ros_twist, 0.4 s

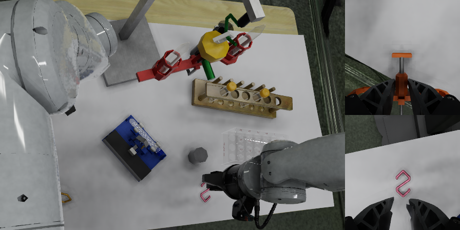R 199 -256 55, 0 0 -100, 20 98 0, 24. L 407 135 46, -5 19 -98, -84 -54 -7, 16. Camera 149 203 924, 22 -38 -90, -10 -93 37

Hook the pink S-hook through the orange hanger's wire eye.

right_twist: {linear: {x: 0.000, y: 0.000, z: 0.000}, angular: {x: 0.00, y: 0.00, z: 0.00}}
right_gripper: {position: 0.024}
left_twist: {linear: {x: -0.002, y: 0.024, z: 0.009}, angular: {x: 0.00, y: 0.00, z: 0.00}}
left_gripper: {position: 0.000}
